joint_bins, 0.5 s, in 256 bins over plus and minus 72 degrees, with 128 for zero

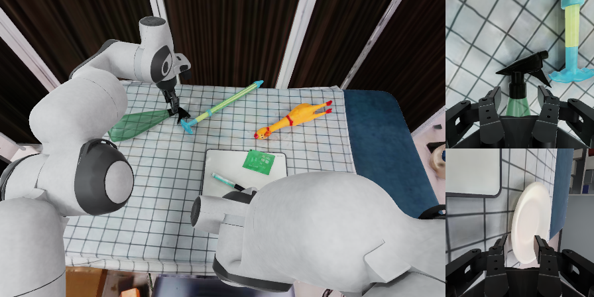R joints 29 19 4 -144 -52 114 29, 340 -206 52, 4 -83 -56, 3 -56 83, 35. L joints 6 63 -16 -52 17 111 2, 777 227 68, -5 3 -100, -82 -58 2, 50. Camera 183 -8 792, 49 3 -87, 6 -100 0

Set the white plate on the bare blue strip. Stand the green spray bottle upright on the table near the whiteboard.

129 128 127 128 128 128 128 106 128 127 128 126 128 129 128 150
